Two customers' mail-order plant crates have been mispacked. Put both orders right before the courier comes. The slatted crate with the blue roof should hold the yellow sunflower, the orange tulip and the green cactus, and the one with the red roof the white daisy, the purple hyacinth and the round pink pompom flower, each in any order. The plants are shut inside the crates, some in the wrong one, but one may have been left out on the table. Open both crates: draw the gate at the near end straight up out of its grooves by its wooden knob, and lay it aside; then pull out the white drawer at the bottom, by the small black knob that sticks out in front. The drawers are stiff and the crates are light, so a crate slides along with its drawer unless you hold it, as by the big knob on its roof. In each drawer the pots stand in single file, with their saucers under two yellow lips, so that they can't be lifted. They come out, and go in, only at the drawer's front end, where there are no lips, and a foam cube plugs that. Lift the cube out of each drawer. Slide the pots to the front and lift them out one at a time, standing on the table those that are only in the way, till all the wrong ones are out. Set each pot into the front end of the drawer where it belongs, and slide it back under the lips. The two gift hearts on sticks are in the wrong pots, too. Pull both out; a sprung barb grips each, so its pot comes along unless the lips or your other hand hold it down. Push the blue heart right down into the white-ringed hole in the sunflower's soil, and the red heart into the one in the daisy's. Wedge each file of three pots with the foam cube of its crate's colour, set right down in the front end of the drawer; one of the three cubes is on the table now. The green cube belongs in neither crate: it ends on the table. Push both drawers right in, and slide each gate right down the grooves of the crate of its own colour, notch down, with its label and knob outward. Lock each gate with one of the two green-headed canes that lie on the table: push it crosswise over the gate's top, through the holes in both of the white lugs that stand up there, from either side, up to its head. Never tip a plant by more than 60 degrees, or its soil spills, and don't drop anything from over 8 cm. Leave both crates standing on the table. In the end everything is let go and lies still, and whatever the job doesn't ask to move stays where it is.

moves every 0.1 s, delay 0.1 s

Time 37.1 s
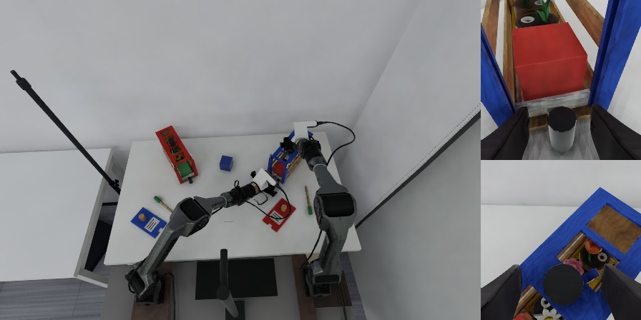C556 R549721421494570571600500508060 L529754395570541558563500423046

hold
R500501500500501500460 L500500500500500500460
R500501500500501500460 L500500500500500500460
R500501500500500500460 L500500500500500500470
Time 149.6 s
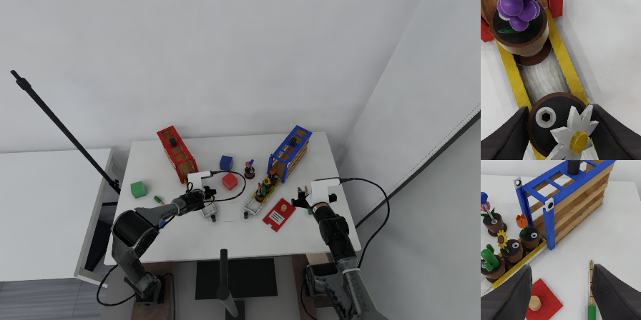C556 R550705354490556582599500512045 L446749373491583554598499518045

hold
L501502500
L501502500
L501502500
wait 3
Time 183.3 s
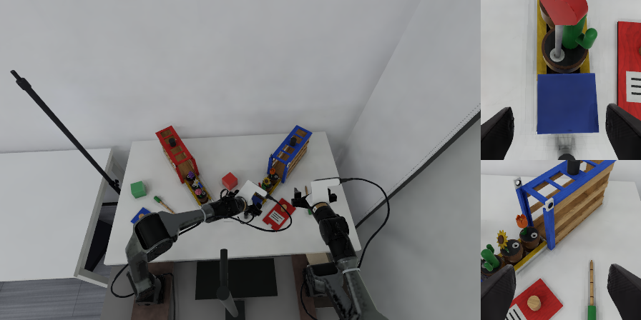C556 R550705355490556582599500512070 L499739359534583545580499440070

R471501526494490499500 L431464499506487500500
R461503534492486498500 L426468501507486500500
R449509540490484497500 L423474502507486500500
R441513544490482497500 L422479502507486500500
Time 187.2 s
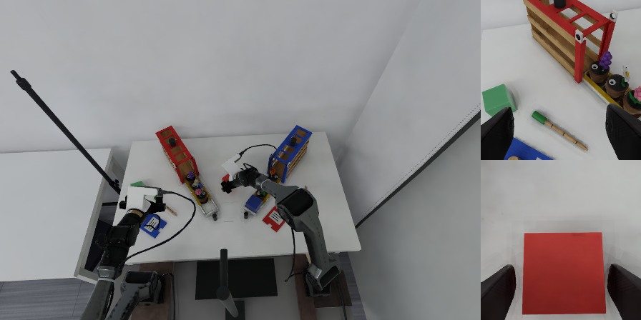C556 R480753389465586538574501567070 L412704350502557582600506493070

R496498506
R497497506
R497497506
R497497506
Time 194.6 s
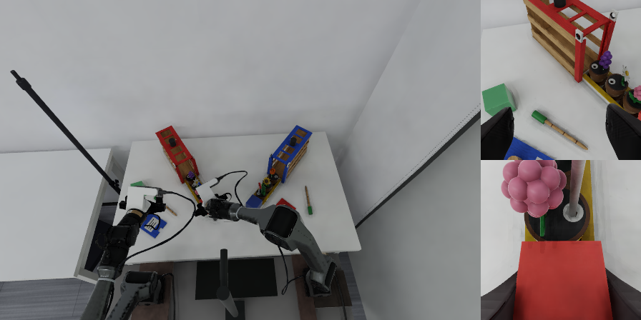C556 R457752361471584546584500554045 L412704349502557582600506493070

R500500497
R500500498
hold
hold
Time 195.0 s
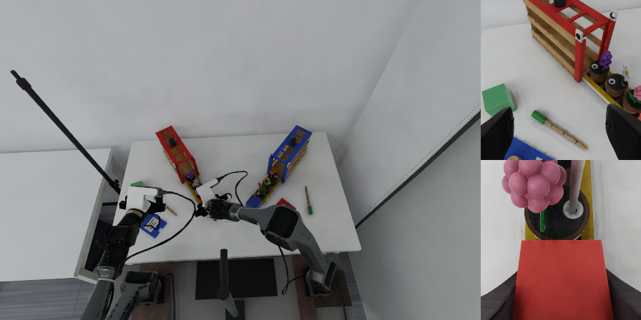C556 R457752361471584546584500554045 L412704349502557582600506493070

R500500499499501500525
R500500500499501500525
R500499501500501500513
R499498501
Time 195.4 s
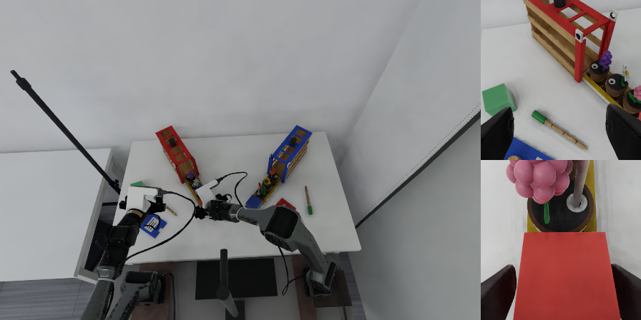C556 R457752360471585545584500554069 L412704349502557582600506493070

R499498502
R499498502
R502490498
R504483493
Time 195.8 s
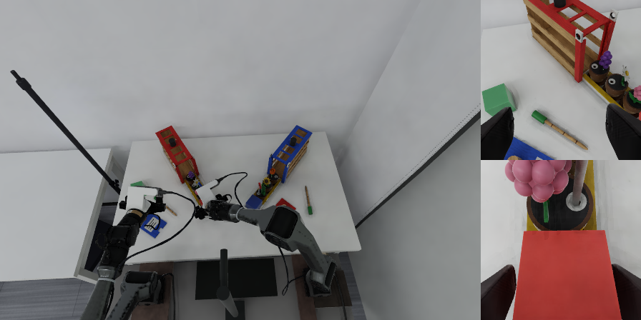C556 R457752360472585545584500553070 L412704349502557582600506493070

R508466492501498501500
R510453491502496502500
R509440501504492503500
R507432510506488504500
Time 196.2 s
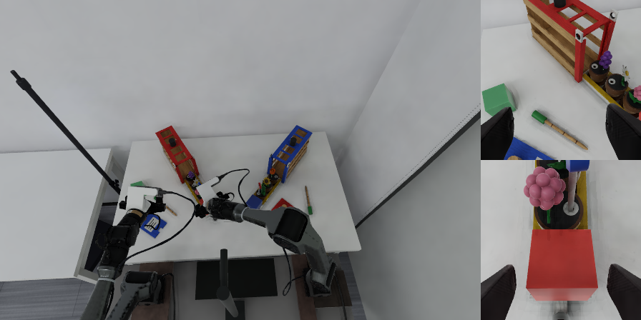C556 R459741358469584546583501555070 L412704349502557582600506493070

R506436516507487505500
R504442516508488505500
R502457512507491505500
R500468509506493504500
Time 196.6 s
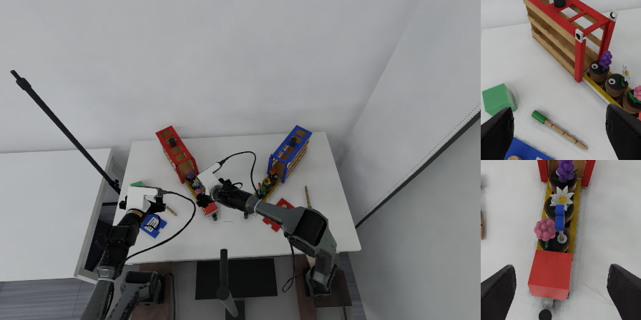C556 R461722361460579546575500566070 L412704349502557582600506493070

R498480506504496503500
R497488505502498503500
R496492504501499503500
R496493504501500504500
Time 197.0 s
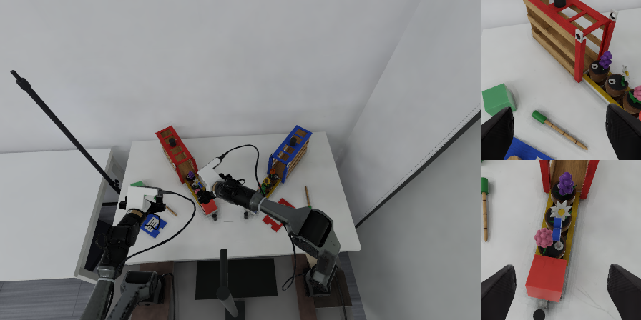C556 R462717362458578546572498569070 L412704349502557582600506493070

R496493504502500504500
R496493505502500504500
R495494504502500504500
R496495503501500503500
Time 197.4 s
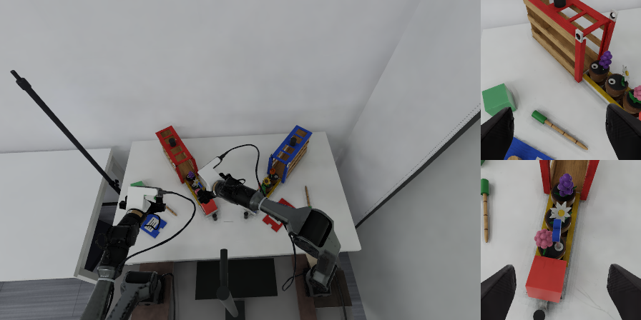C556 R462716363457578546572499569070 L412704349502557582600506493070

R497497502
R498498501
hold
hold
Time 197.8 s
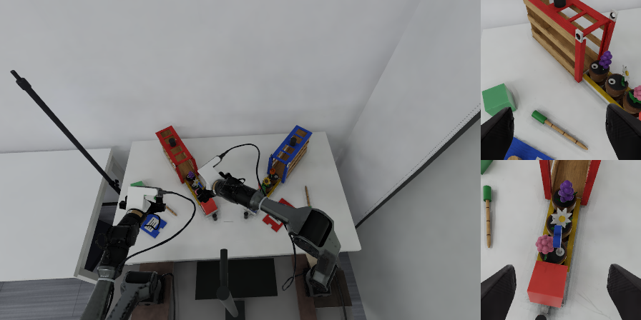C556 R461716363455576547572500569070 L412704349502557582600506493070

hold
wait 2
R495507505500499500466
R490513509500499500466
R483523516500500500479
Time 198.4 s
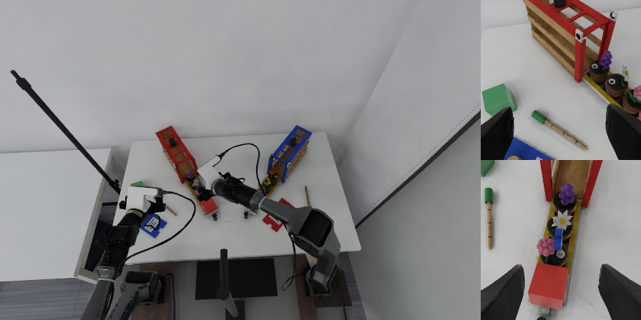C556 R460715364454576547572500569048 L412704349502557582600506493070

R479533520
R481533519
R485528517
R490520514
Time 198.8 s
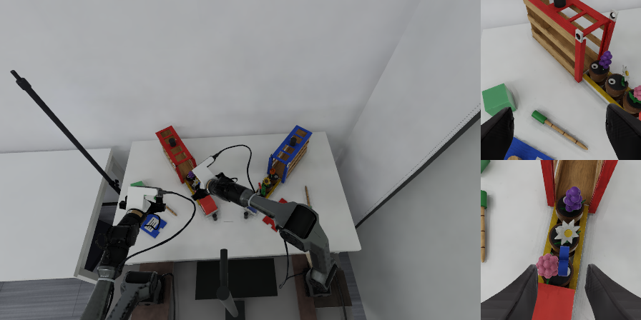C556 R453725369455576546572501570036 L412704349502557582600506493070

R492515513
R496509509
R499504505
R500500503
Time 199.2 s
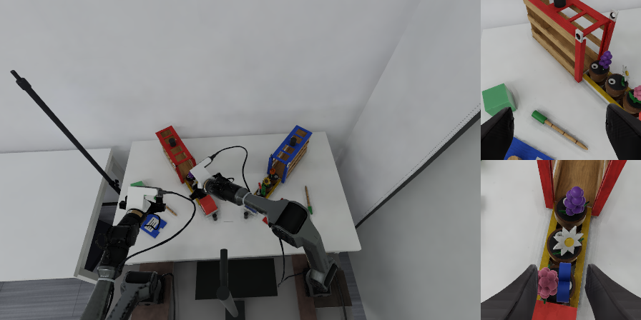C556 R451730372455577546572501569036 L412704349502557582600506493070

R501499502
R501499502
hold
hold
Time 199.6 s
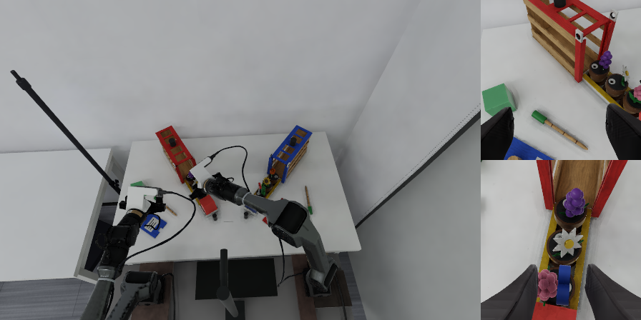C556 R450730372455576546572501569036 L412704349502557582600506493070

hold
hold
hold
hold
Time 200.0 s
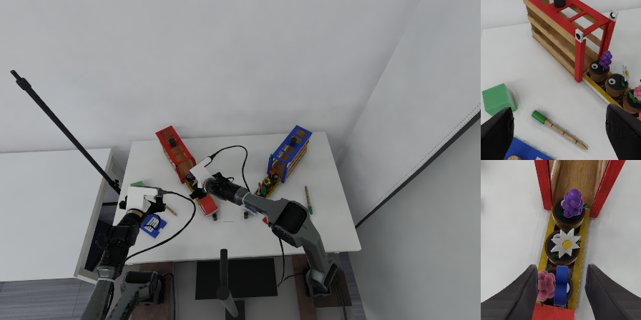C556 R451730373455576546572500569036 L412704349502557582600506493070

R500500500500500500465
R500500499500500500465
R500500499500500500480
R500500499500500500493
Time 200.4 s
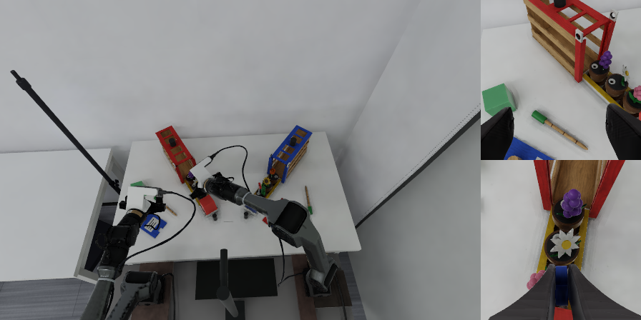C556 R451730373455576547572500569008 L412704349502557582600506493070

R500500499500499500493
R500500499500499500493
hold
hold
R500494499
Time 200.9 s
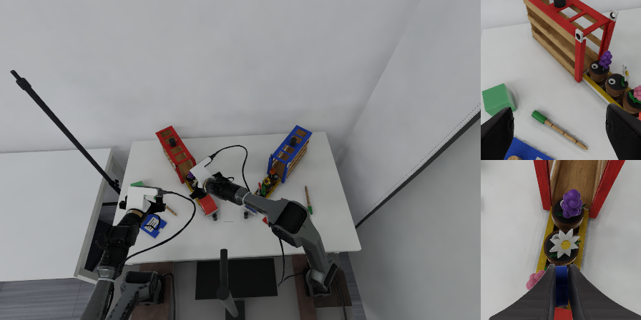C556 R451730373455576547572500569007 L412704349502557582600506493070

R500488499
R500478499
R501469499
R501457499
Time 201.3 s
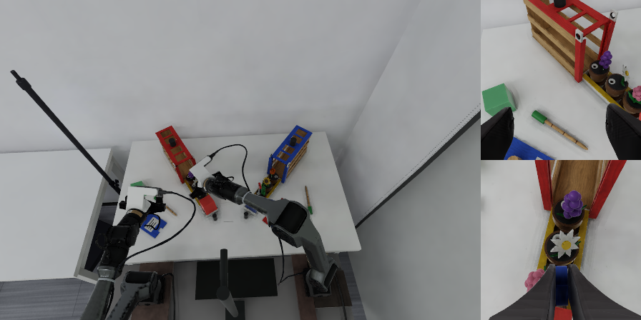C556 R451728373456577546571500570007 L412704349502557582600506493070

R501446499
R502440499
R505441498500501500494
R524452502499505499494
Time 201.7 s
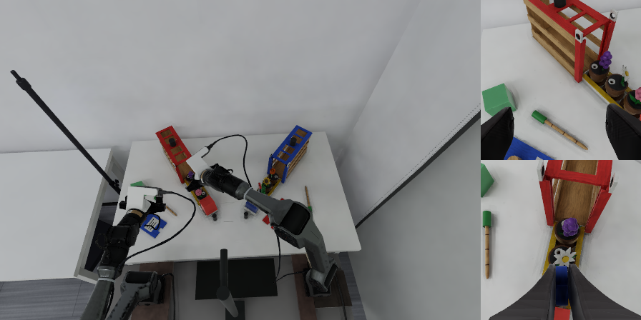C556 R450713373454576547571500570007 L412704349502557582600506493070

R542462505499509499494
R561471508499513499494
R572477508499515500494
R578483504499516499493
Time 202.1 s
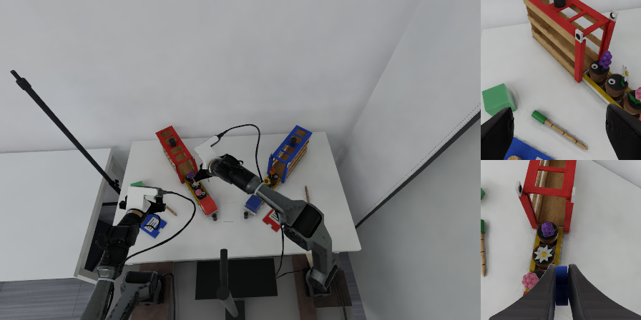C556 R462700375458576550577500563007 L412704349502557582600506493070

R580487502499517499494
R579492497499517498494
R579495493499518498494
R579503489498518497494
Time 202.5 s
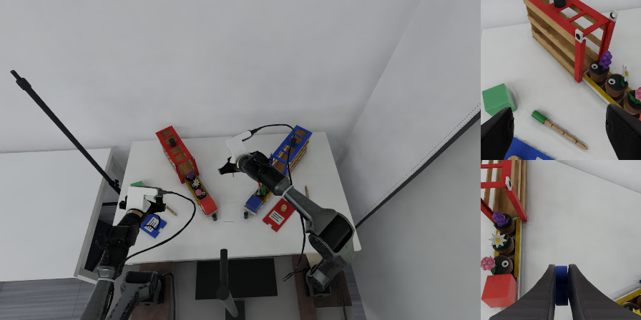C556 R488694376467575557588502548007 L412704349502557582600506493070

R578509487498518497494
R574522487498517497494
R570531489498516497494
R556537493498513498494
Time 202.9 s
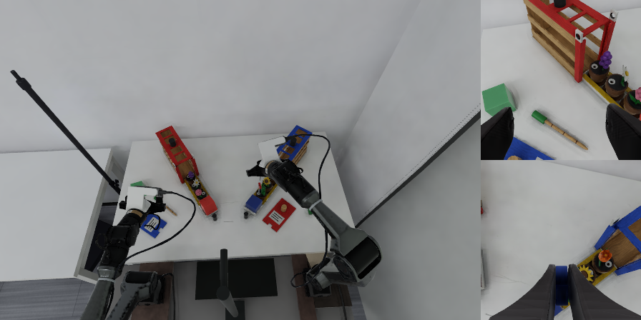C556 R514694372479575562595502530007 L412704349502557582600506493070

R544538497498511498494
R529533500498507498494
R520527501498505498494
R511519503498502498494
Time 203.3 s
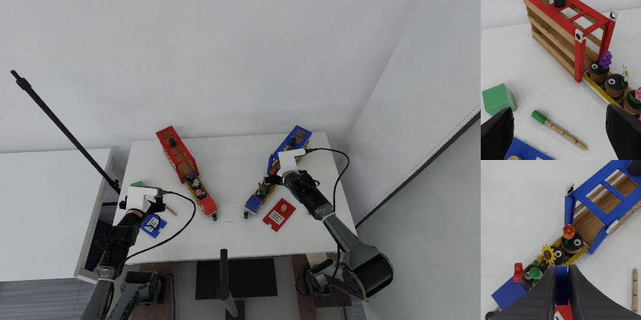C556 R528703369486575564598502519007 L412704349502557582600506493070

R506513504498501497494
R502511504498501497494
R501510504498500497494
R500511503498500497494
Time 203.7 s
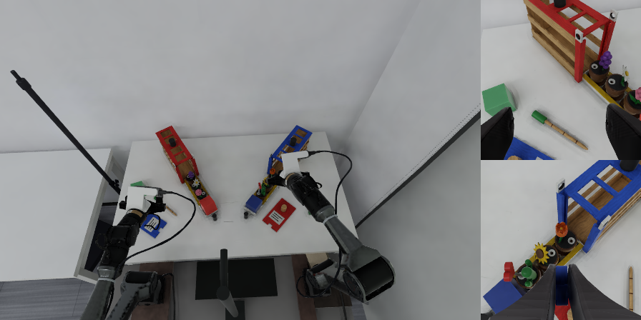C556 R530705369487575565599502517007 L412704349502557582600506493070

R500511503497500498494
R500510503497500498494
R499509502497500498494
R499506502
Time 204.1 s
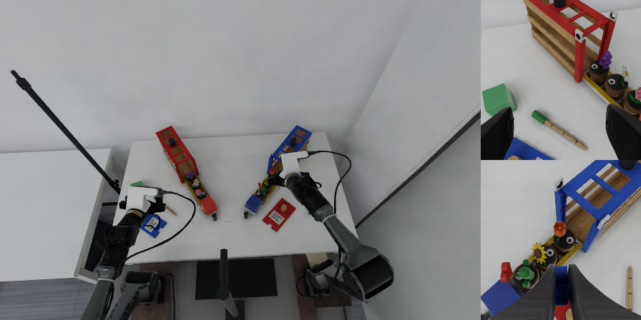C556 R530706370488576564599501517007 L412704349502557582600506493070

R500502501
hold
hold
hold
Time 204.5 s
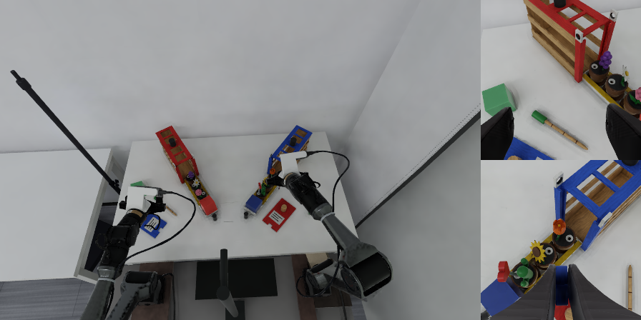C556 R530707370489576564599500517007 L412704349502557582600506493070

R497498506
R495498512
R490497521
R486496527500499500494
R485495530
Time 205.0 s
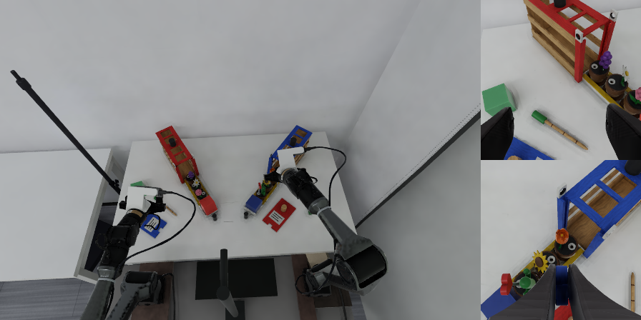C556 R528707375489577563599500517007 L412704349502557582600506493070

R485494529
R488494522
R492495515
R496495507
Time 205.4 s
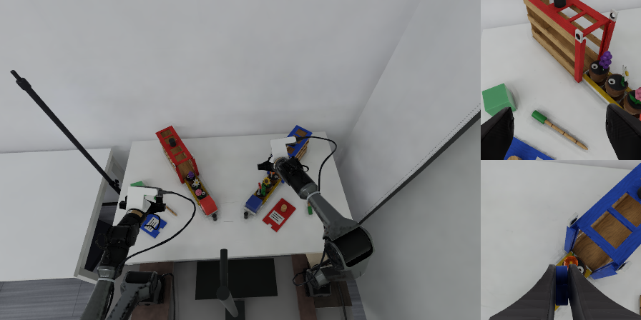C556 R523706385489577563599500517007 L412704349502557582600506493070

R498495502
R499495498
R500495497
R500495497
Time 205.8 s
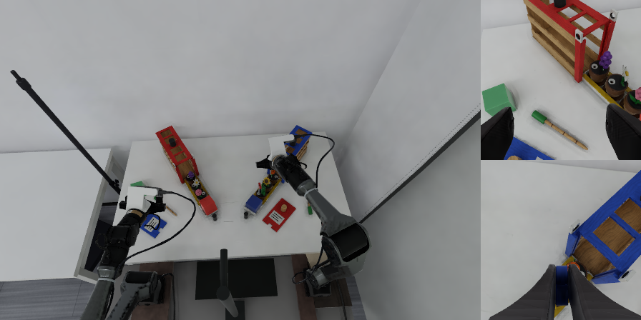C556 R522706386490577563598499517008 L412704349502557582600506493070

R500495497
R499503498
R499511498
R499519498
R498523499
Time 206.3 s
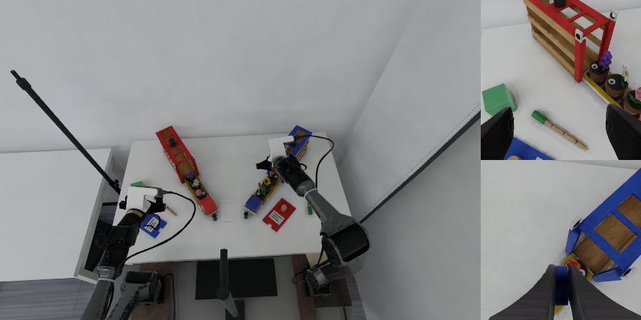C556 R522709386489578562598499518008 L412704349502557582600506493070

R498522500
R498521501
R498519501
R498518501
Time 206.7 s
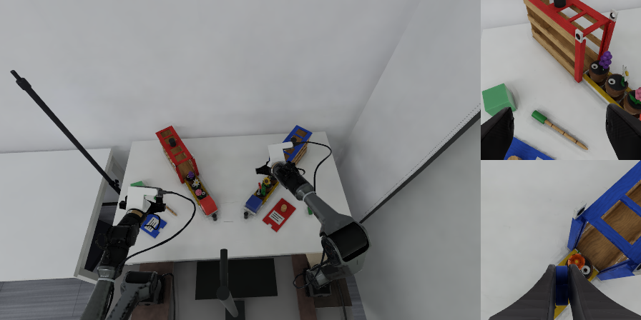C556 R522716385489577563599500517008 L412704349502557582600506493070

R499512501
R499507501
R499503501
R500502500
